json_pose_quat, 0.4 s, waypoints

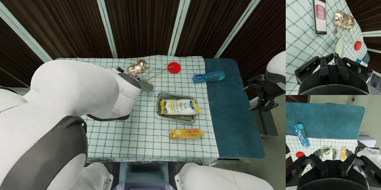R 330 -466 275, -1 17 -99, -100 -2 1, 85. L 473 43 126, 35 -36 -87, 58 -64 50, 7. Camera 80 0 865, 42 0 -91, 0 -100 -1
{"right": {"position": [0.330, -0.466, 0.275], "rotation": [0.058, -0.712, 0.697, 0.064], "gripper": 0.085}, "left": {"position": [0.473, 0.043, 0.126], "rotation": [0.238, 0.900, 0.351, 0.101], "gripper": 0.007}}

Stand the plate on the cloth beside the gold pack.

{"right": {"rotation": [0.057, -0.712, 0.697, 0.065]}, "left": {"position": [0.410, 0.076, 0.128], "rotation": [0.256, 0.950, 0.174, 0.049], "gripper": 0.000}}
